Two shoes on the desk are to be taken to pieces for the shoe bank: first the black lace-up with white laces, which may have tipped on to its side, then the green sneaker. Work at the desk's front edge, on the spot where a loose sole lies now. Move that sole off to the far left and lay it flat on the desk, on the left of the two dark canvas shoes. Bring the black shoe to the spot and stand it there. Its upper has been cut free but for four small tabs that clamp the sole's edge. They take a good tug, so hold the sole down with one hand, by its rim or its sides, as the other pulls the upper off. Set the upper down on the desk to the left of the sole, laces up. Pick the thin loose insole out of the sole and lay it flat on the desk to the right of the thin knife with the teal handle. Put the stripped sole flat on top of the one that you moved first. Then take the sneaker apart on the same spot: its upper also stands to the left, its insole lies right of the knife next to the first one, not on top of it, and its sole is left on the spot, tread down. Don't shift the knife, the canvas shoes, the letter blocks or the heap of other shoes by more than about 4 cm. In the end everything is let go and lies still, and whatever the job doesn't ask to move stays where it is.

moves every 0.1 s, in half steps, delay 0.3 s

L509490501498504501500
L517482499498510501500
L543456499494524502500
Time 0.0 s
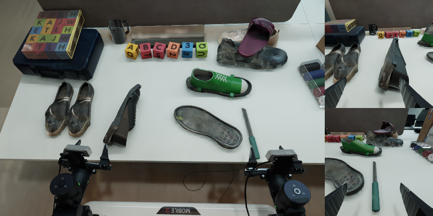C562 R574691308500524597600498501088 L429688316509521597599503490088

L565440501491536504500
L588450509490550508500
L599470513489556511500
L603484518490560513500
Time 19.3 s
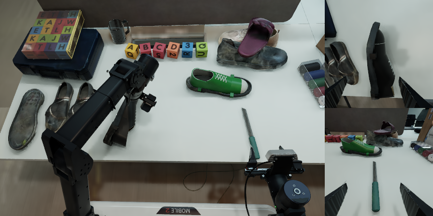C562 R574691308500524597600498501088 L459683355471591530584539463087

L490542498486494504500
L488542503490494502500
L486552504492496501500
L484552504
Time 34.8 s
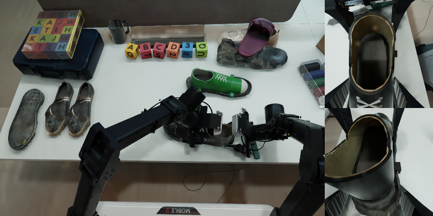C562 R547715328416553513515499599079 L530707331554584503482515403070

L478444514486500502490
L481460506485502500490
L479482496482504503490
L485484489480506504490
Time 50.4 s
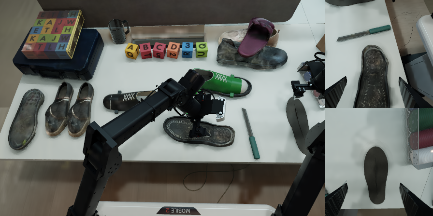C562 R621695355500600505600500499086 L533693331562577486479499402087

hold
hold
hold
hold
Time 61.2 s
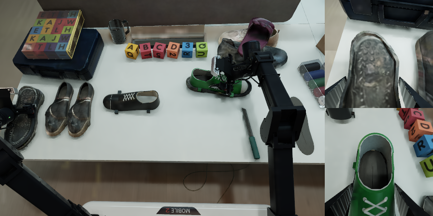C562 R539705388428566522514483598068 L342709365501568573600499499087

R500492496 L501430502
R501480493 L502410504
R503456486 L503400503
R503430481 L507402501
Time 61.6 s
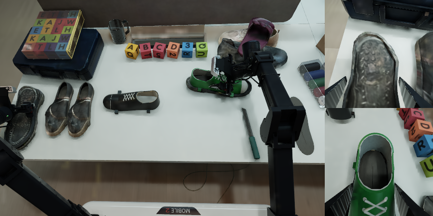C562 R539705388428566522514483598068 L342706365501570571600498501087

R503424486 L508426499
R497420499511498506490 L510448498
R495432509515498509490 L508470499
R496448510515498509490 L507480501
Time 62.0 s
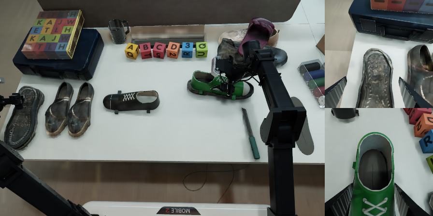C562 R540704384431570517515490598068 L341690365500570572600499501087

R496456510515498509490 L508482503504504500500
R496456510515498509490 L506482504505504502500
R495452513515498509490 L506482504505504502500
R495452513515498509490 L506482504505504502500
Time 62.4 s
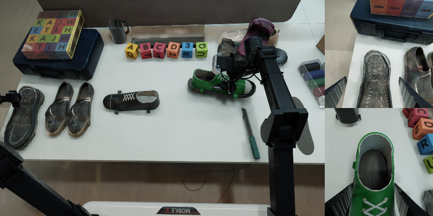C562 R540700383431570517515491598068 L341687365500570571600498501087

R495460509512498508490 L506486504
R495478504507498506490 L505490502
R496492502 L503494503
hold
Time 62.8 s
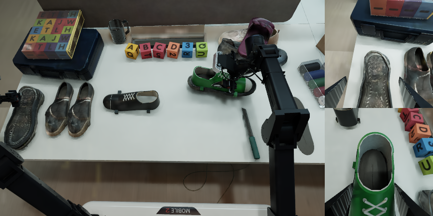C562 R540696384430569520515487598068 L341686365500570572600499500087

hold
hold
hold
R495498489
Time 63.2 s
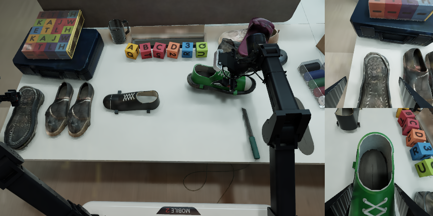C562 R540694384429567521515485598068 L341685365501569573600499500087

R490498476
R474492448500504500490 L512500497497504499500
R463488427503506501490 L524500496497508499500
R452490405504510498490 L559500491496518500500
R450494395506512498490 L590500488496526500500
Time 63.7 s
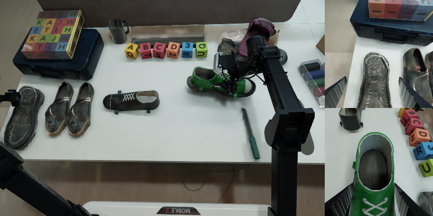C562 R539695380428567520515487598068 L342685365501569573600500499087

R451502393505516496490 L619500485494536500500
R452506394505516496490 L631500482494540500500
R459526411505516496490 L637504480492542501500
R467542427504514498490 L637504480493542503500
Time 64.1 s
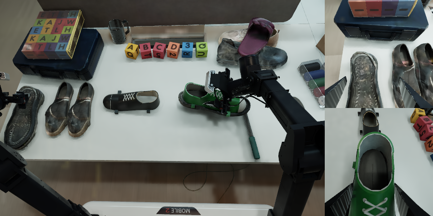C562 R529693358429566522518487597067 L354684364509570571599500487087

R487560469503512497490 L639504479491542504500
R499566503505510496490 L639504479491542504500
R504552520507508495490 L635506476491542504500
R507542517505506496490 L633510475491542504500
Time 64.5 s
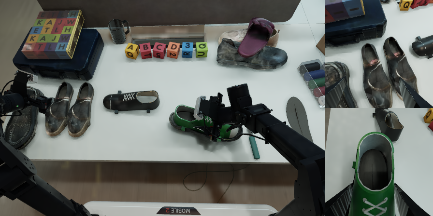C562 R520698337430566526523487597067 L381683361527573563592501460087

R505524513503504497490 L630510474489540505500
R505516513503504497490 L632510473489540505500
R506516510500504496521 L630508474490540506500
R506514510500504496521 L630510474490540506500
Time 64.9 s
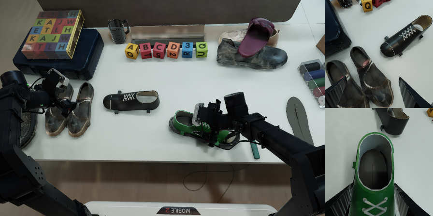C562 R520705337430566528525485596068 L409682358542575551576502435087

R508516508500504496516 L628510475490538508500
R510522504499506492500 L626508476493538509500
R515510500497506493500 L625506478494538511500
R517496495498504494500 L626510480494540511500
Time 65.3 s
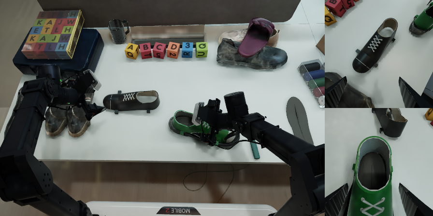C562 R520704338429564529525484596085 L436683353552578534554501416087

R530468488 L627514477492540512500
R541446483 L624514476492538512500
R566448477495500498500 L624512476494538511500
R585460471488498498500 L623512479494538511500
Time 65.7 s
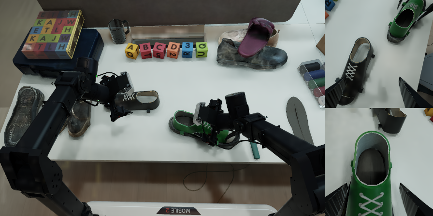C562 R522704338431566530526484595086 L463682350555581519529503404087

R606484464482498499500 L623516477494540511500
R613496459478496498500 L622518475493540514500
R601504462480496500500 L606522478495536513500
R585504465483494501500 L590524478495530513500
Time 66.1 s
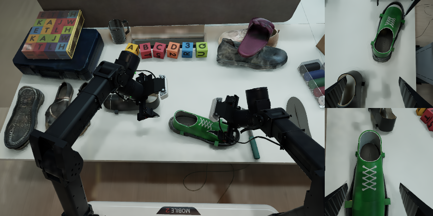C562 R536695335432567529528487595086 L490682346555584503501503400087

R555504471487494501500 L557522485496520512500
R532502478490496502500 L531520487496514510500
R512502486494496502500 L506514493495506509500
R502502490 L493514494497500508500
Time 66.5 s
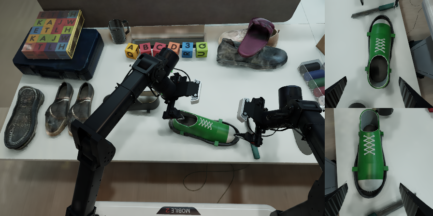C562 R556694331433571523529496596086 L512684343551586490478502402087

R497500493 L491512495496500506500
R498500494 L493508499
R498500494 L496504500
R498500494 L495510498
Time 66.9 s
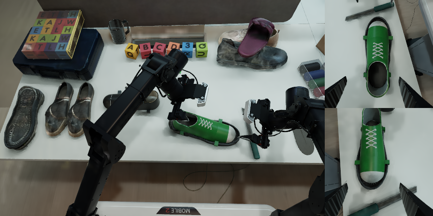C562 R559694329433571520527498596086 L515685342548587487474500404087

R498500496 L495510498
L496506500
L498504501
hold
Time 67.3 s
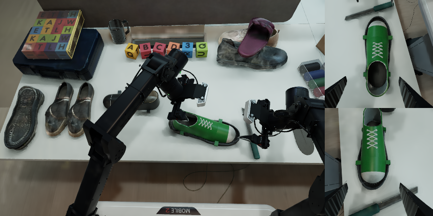C562 R559694329432571520527499596086 L515685342548587487474500404087

hold
hold
hold
R499512498
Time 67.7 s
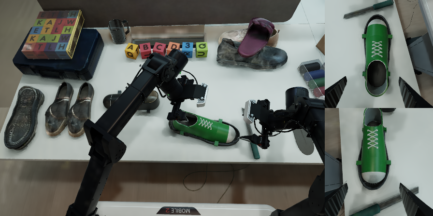C562 R559694329432571519527500596086 L515686342547587486474499404087

R500524496
R501550493500498500500
R503568492
R503550497501496497500
R504546500 L501512497
R504558498 L505522496
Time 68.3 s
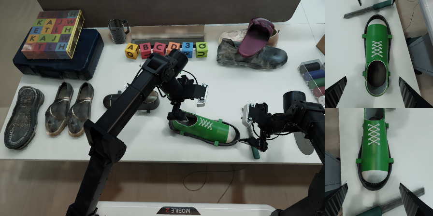C562 R559701327431571518526501597086 L515686342547587486474499404087

R495558498 L512540493
R487542505 L518550492505498496500
R490524506 L518534497507498495500
R483514505 L522530500507498495500
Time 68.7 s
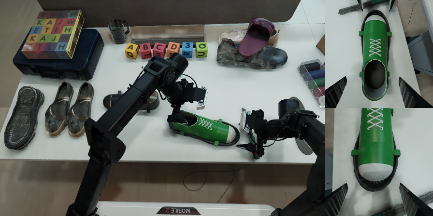C562 R559711326431571517524501597086 L514691341545588484473496404087

R476508506 L525534498505498496500
R474506504 L529538497
R478506505 L531538496
R487506501 L524536496
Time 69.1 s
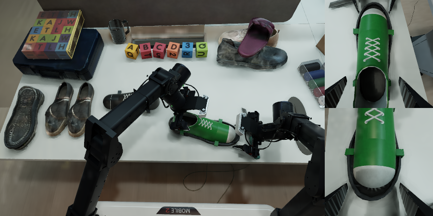C562 R555715328431570518524499597086 L517701339546588485474497404087

R493504499 L520530496
R497502499500500500460 L513514501
R497502499500500500460 L507504501
R497502497500500500460
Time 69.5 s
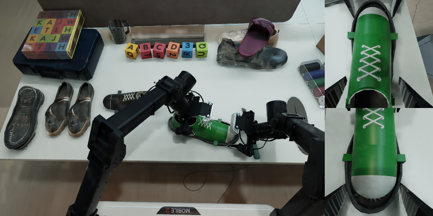C562 R552715329432571518524499597087 L521708337546588486474498403087

R497502499500500500460
R497502499500500500460
L503500501502500499460
L503500501502500499460
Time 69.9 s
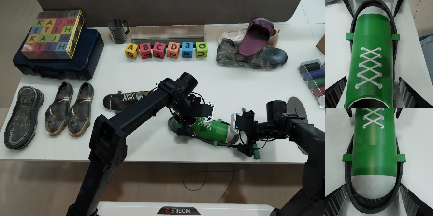C562 R552715329432571518525499597087 L522709337546588486474499403087

L502498499500500500460
L502498499500500500460
L502498499500500500460
L502498499500500500460
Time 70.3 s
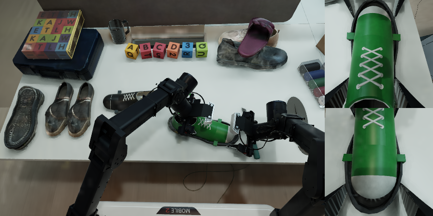C562 R552715329432571518525499597087 L522709338546588487474499403071

L501496497506500498490
L501494497512500497490
L500490496519500494490
L502486495526502494490
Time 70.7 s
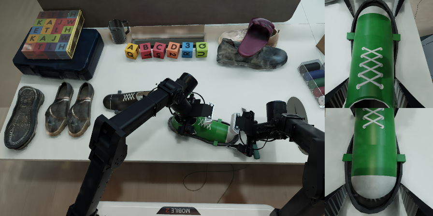C562 R552715329432571518524498597087 L522709338547588487474500403071

L502482495529502492490
L502482495529502492490
L499466503519502494490
L497450508509500496490
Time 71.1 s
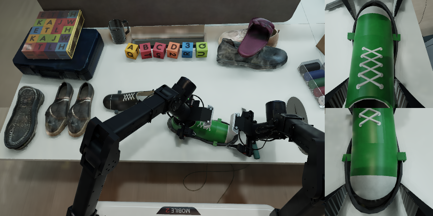C562 R552715329432571518524498597087 L522708337549587498475512404071

L484444513495500498490
L478448516486500502490
L482468510485502500490
L482488503482502503490
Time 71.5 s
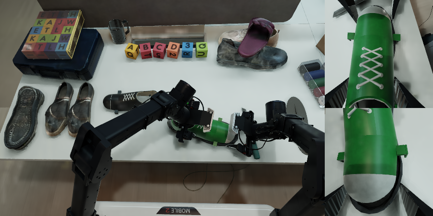C562 R552715329432571518525499597087 L521703336550587505475520405071

L487488499481504501490
L487482501485504500490
L488482503487504499490
L493488499488504498490
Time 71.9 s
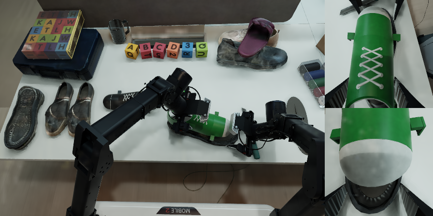C562 R552715329432571518525499597087 L517697339548588498476511404071

L495490498488502498490
L494488500488502498490
L492486501488502498490
L493490499490502498490
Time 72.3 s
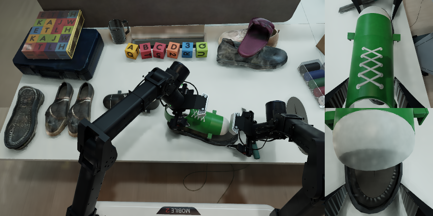C562 R552715329432571518525499597087 L515695340546588492475504403071

L498494496494502496490
L502496495496502495490
L505496496
L503496497
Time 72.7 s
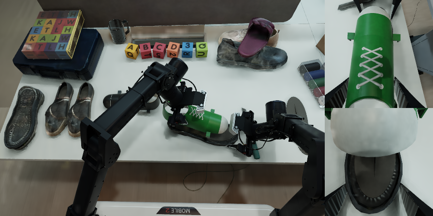C562 R552715329432571518525499597087 L514694341545589488476500403071

L504494498
L502496499
hold
hold
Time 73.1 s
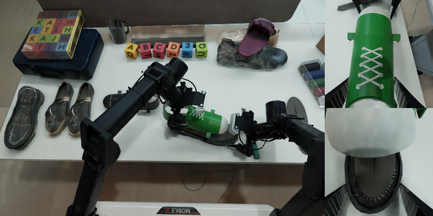C562 R552715329432571518525499597087 L514693340546588487475499403071

hold
hold
L488498498
L478498498
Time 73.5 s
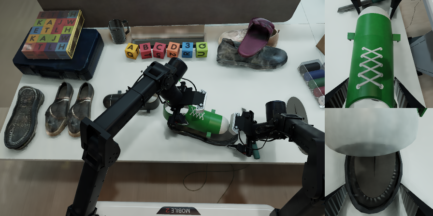C562 R552715329432571518525499597087 L514693340547587487475499403071

R500500500500500500514 L447492498502494499490
L426482498506492498490
L402480498506490498490
L384486498506488498490
R509496501 L374492494504486498490
